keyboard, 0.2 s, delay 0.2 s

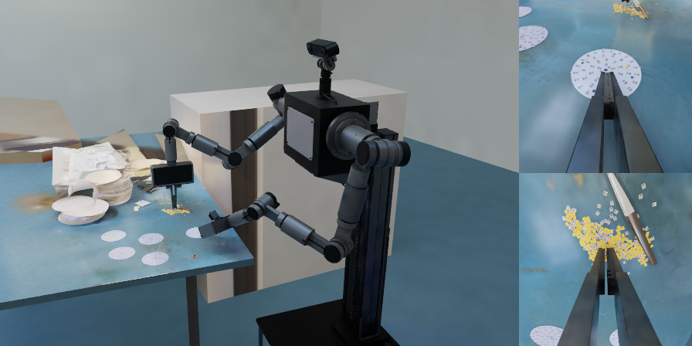R -340 806 1829, 0 100 0, 95 0 32, 3. L -203 820 1630, -61 52 60, 70 1 71, 0. Base. Camera 837, 0 34 94, 100 0 0

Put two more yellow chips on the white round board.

R> d21 r6 s42 x2
